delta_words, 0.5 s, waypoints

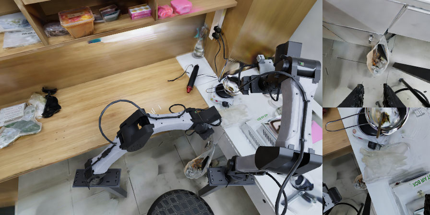R 373 549 442, 1 89 45, 100 -1 1, 94. L 231 821 376, 42 89 18, 53 -8 -84, 21. Camera 857, 0 84 54, 100 0 0

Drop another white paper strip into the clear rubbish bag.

R right 0 L left 145 up 29 away 103 tipnear 20 ccw 47 tipleft 5 open 1
